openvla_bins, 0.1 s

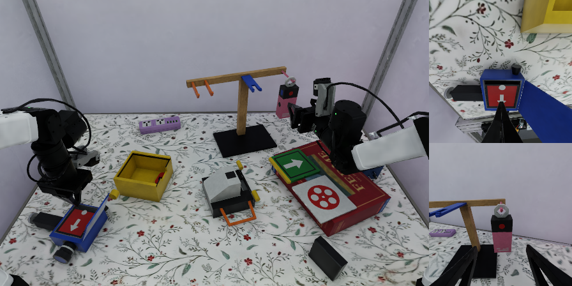R 256 -113 803, -28 -62 73, 96 -18 21, 73. L -347 147 688, 2 78 63, 98 12 -18, 0. Camera 647, -1 -76 -65

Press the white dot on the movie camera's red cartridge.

128 128 128 128 128 128 200 128 130 130 128 128 128 0
